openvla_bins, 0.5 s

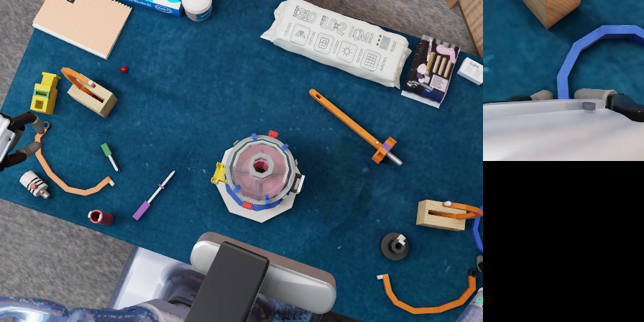R 584 219 1334, -25 -29 92, 76 -65 0, 25, tips -23 83 133, -28 126 132, -29 84 76, -47 87 73, -63 88 64. L -388 -44 1075, 72 4 69, 29 -92 -26, 16, tips 32 89 131, 37 125 129, 36 85 76, 53 87 71, 71 91 66. Camera 1363, 0 -17 -99

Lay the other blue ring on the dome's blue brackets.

128 128 128 128 128 128 59 128 128 128 128 128 128 128 128 128 128 128 128 128 128 128 128 128 128 128 128 128 52 128 128 128 128 128 128 128 128 128 128 128 128 128 128 128
